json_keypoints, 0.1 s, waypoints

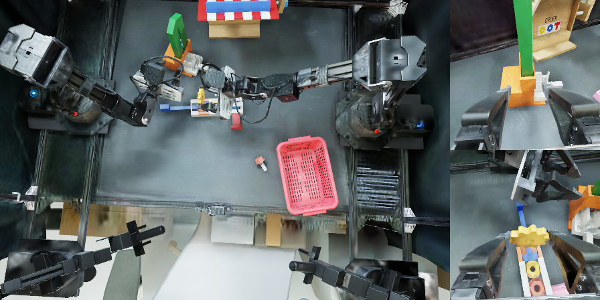R 16 74 118, 4 84 -54, 100 -6 -3, 51. L 117 172 110, 90 -30 -31, -32 -95 -2, 45. Camera -311 -21 1048, 18 1 -98, 6 -100 0
{"right": {"points": [12.0, -27.1, 183.3, -19.1, 75.9, 119.4, 51.6, 71.7, 117.6]}, "left": {"points": [8.8, 207.9, 147.1, 106.9, 141.4, 109.3, 127.5, 203.0, 110.5]}}

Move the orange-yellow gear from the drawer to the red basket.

{"right": {"points": [-48.9, -11.1, 202.0, -89.1, 77.2, 125.6, -30.6, 81.6, 122.5]}, "left": {"points": [8.2, 206.4, 147.6, 106.3, 140.2, 109.2, 127.0, 203.0, 110.8]}}
